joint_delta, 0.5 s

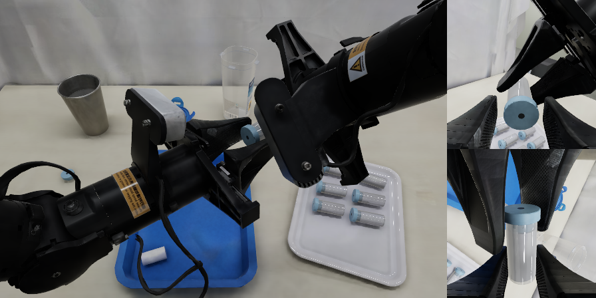R joints 38 75 -64 -1 44 -88, 282 -77 270, 49 39 -78, 64 46 62, 22. L joints -51 91 -33 5 -54 -12, 260 -48 266, 58 -81 -2, -80 -58 15, 40. Camera 19 -16 506, 68 0 -73, 1 -100 1

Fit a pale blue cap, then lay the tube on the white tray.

R489497512485500512478 L512447555513504497501
